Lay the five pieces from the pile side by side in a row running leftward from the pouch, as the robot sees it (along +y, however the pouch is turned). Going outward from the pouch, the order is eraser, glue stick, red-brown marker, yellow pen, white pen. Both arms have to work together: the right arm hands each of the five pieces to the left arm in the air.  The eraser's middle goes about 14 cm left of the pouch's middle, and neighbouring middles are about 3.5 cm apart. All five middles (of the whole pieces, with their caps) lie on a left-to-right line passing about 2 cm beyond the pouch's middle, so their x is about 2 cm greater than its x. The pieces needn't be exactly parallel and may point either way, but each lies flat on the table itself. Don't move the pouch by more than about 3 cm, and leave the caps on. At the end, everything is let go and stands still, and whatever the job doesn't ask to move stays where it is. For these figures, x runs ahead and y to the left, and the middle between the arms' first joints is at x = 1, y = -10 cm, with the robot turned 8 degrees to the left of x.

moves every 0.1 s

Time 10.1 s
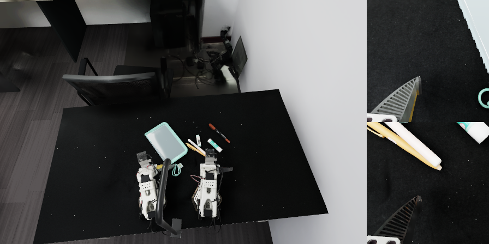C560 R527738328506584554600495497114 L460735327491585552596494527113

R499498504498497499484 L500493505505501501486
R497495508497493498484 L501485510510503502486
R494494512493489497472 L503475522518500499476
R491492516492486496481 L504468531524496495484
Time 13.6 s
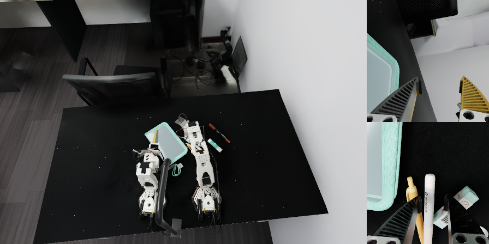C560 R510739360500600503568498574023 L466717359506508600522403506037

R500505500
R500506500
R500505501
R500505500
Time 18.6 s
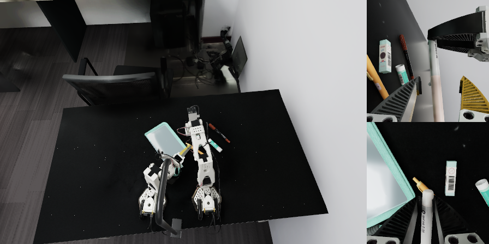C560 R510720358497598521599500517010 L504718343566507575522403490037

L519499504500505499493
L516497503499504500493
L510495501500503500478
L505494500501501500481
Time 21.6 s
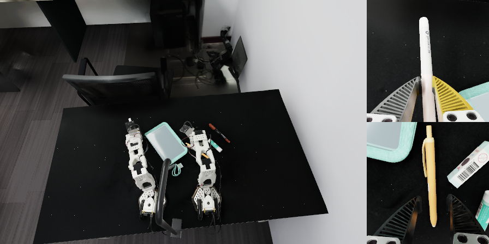C560 R516734348500600505560496580025 L438725369473564572595508529010

R503511495497491499500 L435505508481506523490
R501505497498497500500 L435506504481507520490
R500502499 L444516499483506515490
R500502499 L453523497487505511490
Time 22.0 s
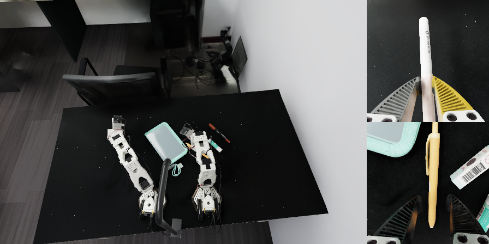C560 R517735347500600504557496582025 L415729371461573557591539513010

R500502499 L474530496492502505490
R500502499 L491531497
L498524498
L499517497
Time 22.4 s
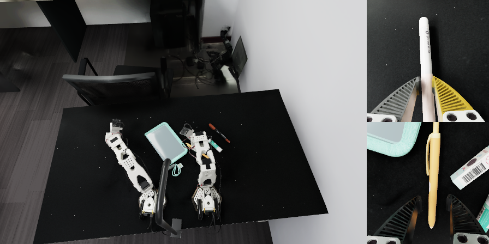C560 R517736347500600504556496583025 L410739371459574554590542511010

L499509497
L498504497
L498503497
L499503497
L498503497
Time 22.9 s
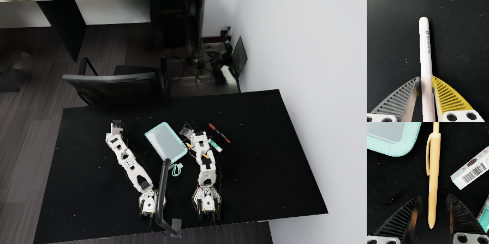C560 R517736347500600504556497583025 L411740370459574554590542510010

L498503497
L499502498
L499501498
L499501499
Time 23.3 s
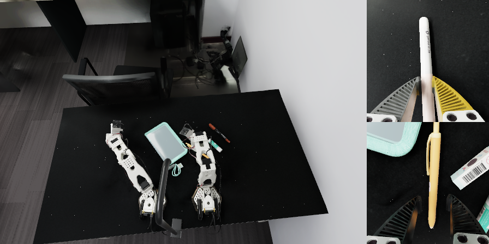C560 R517736347500600504556497583025 L410740370459574554590542510010

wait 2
R501506499500502500500 L499500499499500500514
R503512499500504500500 L500499499500500500506
R503514498 L499498500500500500508
R502513498 L500497500
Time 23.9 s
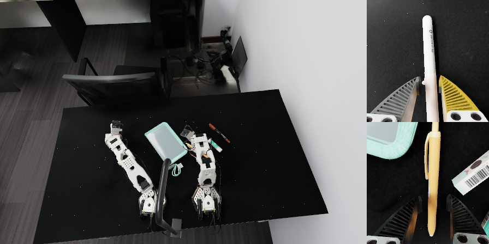C560 R518740347500600505557496582025 L409740370458573554590543511018

R501511499 L503486497
R500510499 L506477492
R502507502500502500486 L524471492505497495500
R504504504500503500486 L541471494511495491500
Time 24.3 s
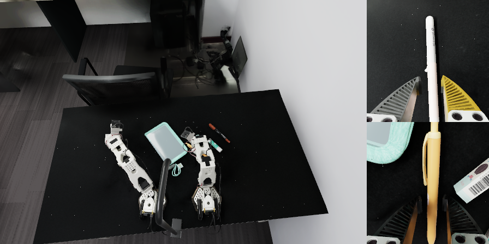C560 R518743348500600505558496582018 L415732366460574554591538515019

R503501503500502500479 L559480495515494485500
R501501501499501500486 L568485495518494480500
R501501500499501500492 L570490488518494476500
R501501499499501500492 L569490483519495473500
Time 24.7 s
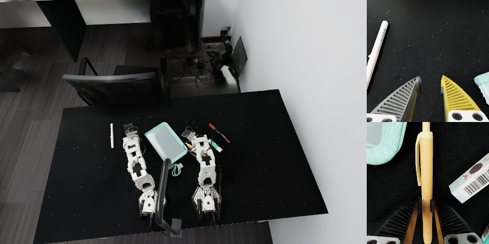C560 R518743348500600505558496581009 L441726362475567570595504531019

R500493499499501500492 L565491476517496471507
R500483500 L560491472514498469507
R499472503501503500492 L555491474513501468508
R498465506504505501492 L553491477513504468505
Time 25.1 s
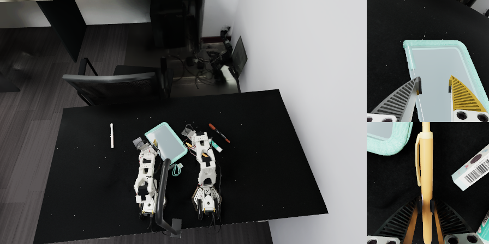C560 R518738347501600500560499580009 L465723352501556583585455529027

R494463509508513501492 L551490482512508468506
R490463511509521502492 L550490486511512468500
R487467511510523503492 L551491488509515469505
R484471511510522504492 L551492488507518470500
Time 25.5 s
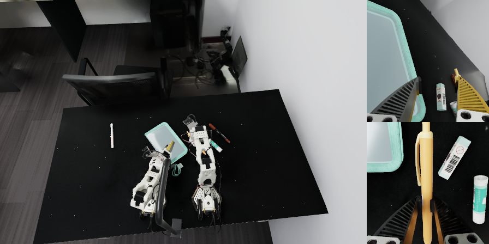C560 R515725351499599510583495556009 L485719347536530588558418504033

R486478507507517504492 L549496485503519472500
R489483506506511503492 L547496482500520472500
R493492502503505502492 L537496484499516478500
R496497501 L528495486499513483500
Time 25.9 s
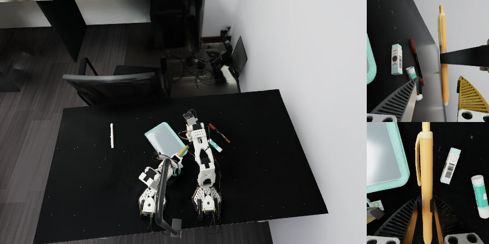C560 R512719353498598517590495543009 L500719341563512576527404493034

R497498500 L516497492499507490500
R497498499 L507498498500503496500
R497498499 L503497499
R497498500 L503497499
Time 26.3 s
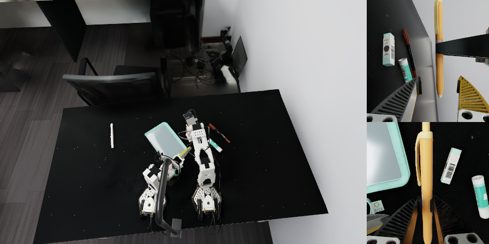C560 R512719353498598517590495543009 L502719341566510574522403493034

R498498500 L503497499
L503497499
L502498499
hold
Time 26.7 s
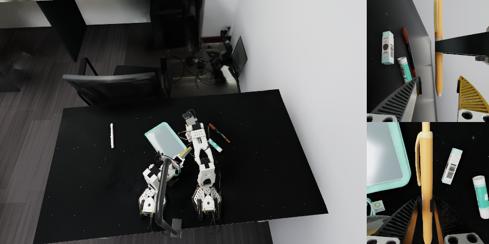C560 R512719353497598517590495543009 L503719340567510574522403493034

hold
hold
L507500504
L512500508500502500500
L517501510
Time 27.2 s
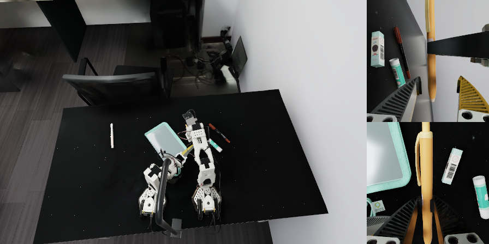C560 R512719353497598517590495543009 L506717343569507572519402491034

L518501510499503501500
L514499508499502501494
L510496505500501501494
L506496502500501500479
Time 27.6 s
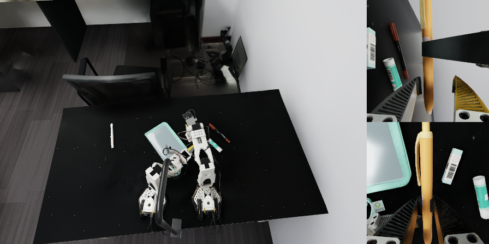C560 R512719353497598517590495543009 L512717346570509570520402492027

L502497500500501500481
L500498500500500501476
L500498500500500500485
L500498500500500500492
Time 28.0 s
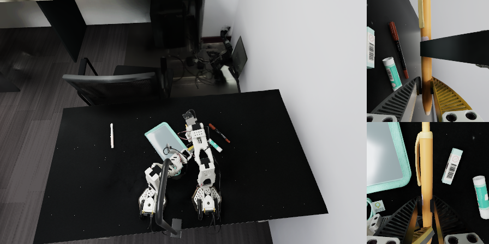C560 R512719353497598517590495543009 L512717346570510570521403492009

L500498500500500500492
L500498500501500500492
hold
hold
R499501500499499500514
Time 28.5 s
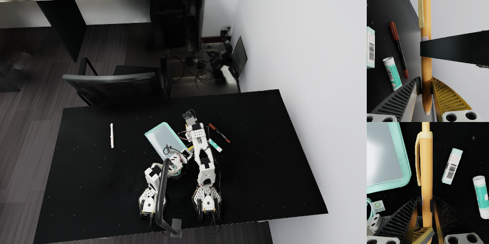C560 R512719353497598517590495543010 L512716346570510570521403493009

R499501500500499500511
R498498499500499500514
R498494499500499500507 L500503500
R499492499 L492509501500498503492
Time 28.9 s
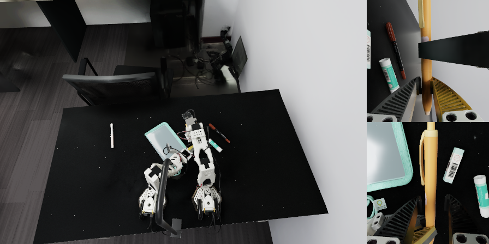C560 R511718352497598517590495544024 L512715346571508570520402491009

R499492501502499500500 L485514502500495506492
R499492501503499501500 L467515512501487514492
R499492500 L451513522502480522492
R502494503503499500500 L442510521500478525492
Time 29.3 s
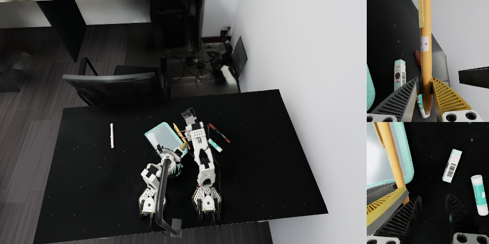C560 R511715352497598519589494544025 L498720351553520583542409496009

R505496507504498500500 L438509517498477527492
R511505513504496498500 L437509513495479528492
R517512519504495497500 L438509509492481529492
R522517519502496497500 L442507508488485530492
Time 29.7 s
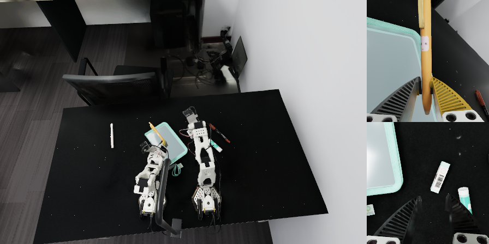C560 R514716358497596527585489551025 L473723355514545588574436521009

R522519517501496496500 L446506509485489529492
R524519515501496496500 L449502513483494528492
R525519514501496496500 L449504513479499527492
R525519514501496496500 L448505511476503524492
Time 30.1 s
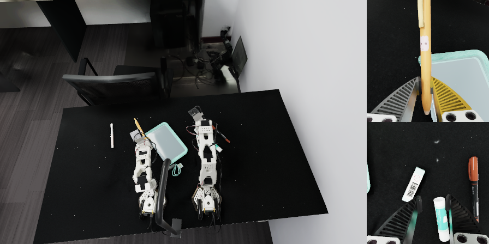C560 R523723365500595530580482557025 L453724359487568572591479536009

R525519513500496496500 L447503511475506521492
R527518512501497496500 L444504507473509517492
R528516513502497496500 L441505503472512513492
R528516511501496496500 L442514497474513508492
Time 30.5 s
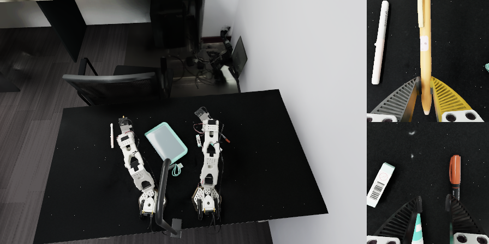C560 R532730370503595531575477562025 L431726362478587544597513522009

R528516510501497496500 L443521493476514505492
R528515509501497496500 L464532493484508501492
R529515508501497495500 L482537497493503500492
R519509504501499497500 L495530497497500499492
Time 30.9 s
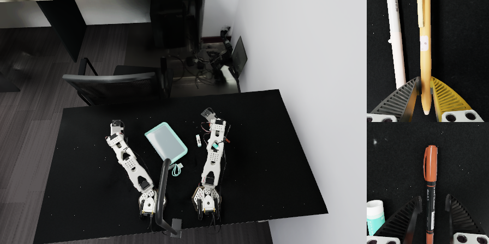C560 R542735374507594533570472566025 L420738361481594529598517510009

R509504500 L498517498
R503502500 L498509498
R503501500 L498504498
R504501499 L498503497
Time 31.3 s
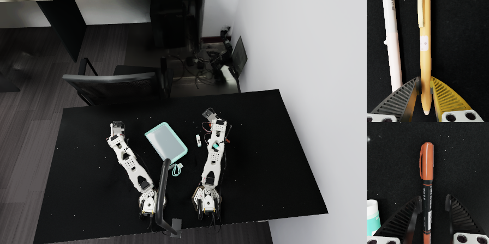C560 R542736374507594533570472565025 L420740361480593530598518510009

R504502499 L498503497
R503501499 L498503498
R502501499 L498503498
L499502498
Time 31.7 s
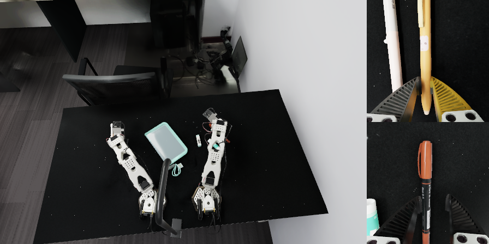C560 R543736374507594533570471565025 L420741361480593529598518511009

L499501499
hold
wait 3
R501505496498500500500 L500500500500500500514
R503511492496500500500 L500500500500500500507
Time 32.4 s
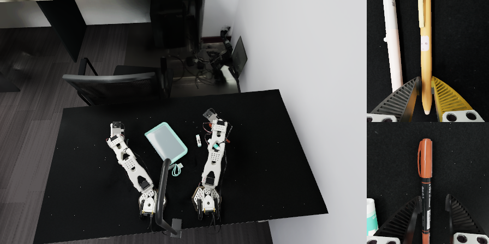C560 R544738373507595532570473566025 L419741361480593529598518511013

R502512493497501500500 L499498500500500500509
R501511497 L499499499
R500509500 L500487497
R500508500 L502476495
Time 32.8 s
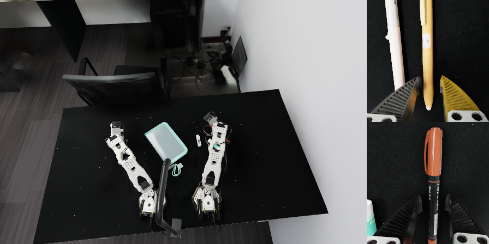C560 R544742372508595531570473566025 L419739360481594528598517510018

R502506502500501500488 L519469496506496499500
R504504503499501500488 L534466499513492499500
R503502503499501500479 L554477498519488495500
R501501500499501500486 L564486497525487490500
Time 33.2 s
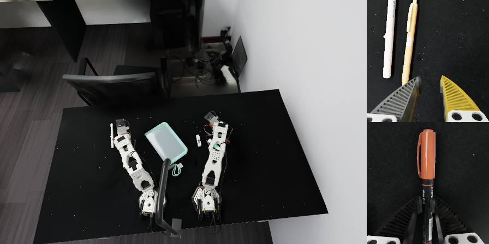C560 R545743373508594532571472565010 L433727359478587545596511526018

R499502498499500500492 L567492490527487485500
R499502498499500500492 L567492485529490480500
R499491498499500500492 L562493481526493476507
R499480499500500500492 L555494480523497473507
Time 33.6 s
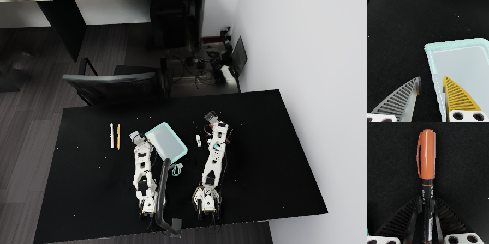C560 R545742372507595529571474565009 L458723353492567574589471536022

R495470500502501500492 L549493484519500472509
R491462501504502501492 L547494486516504470505
R471467497502503504492 L547493488513507469506
R454476492500505506492 L547494489509510468500
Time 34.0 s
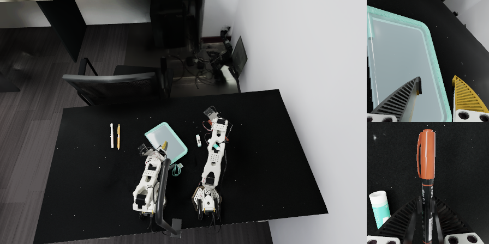C560 R539730371506595530576476560009 L477720348522543587567429519030

R444483484496504507492 L547493489505512468506
R448485479495505507492 L547496487501514469505
R450483475495505506492 L545497484498516470500
R452483471494506505492 L543497482495516471500
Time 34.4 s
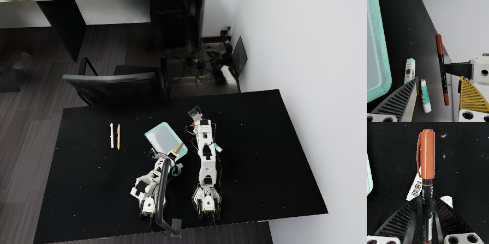C560 R519725361499598522583489554009 L495718344555522581531405505036

R462486473495505504492 L534496484495514477500
R471488477496504502492 L525496487496511483500
R484493487498502501492 L514497493498506491500
R492496496 L505499497499502497500
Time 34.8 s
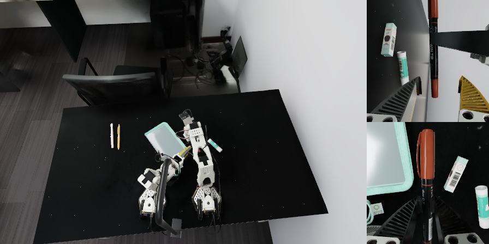C560 R509721354497599516586494550009 L503718340567514573514401506036

R497498498 L502499499
R497498499 L502499499
R497498499 L502500499
R497497499 L502499499
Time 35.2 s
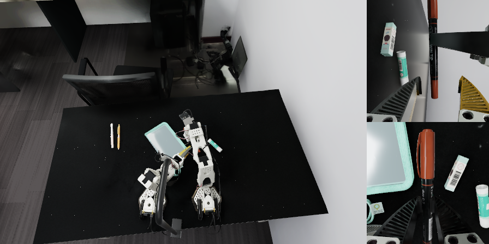C560 R509721354497599516586494550009 L503718340568514572513401507036

R497498500 L502499499
hold
hold
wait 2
L505501504
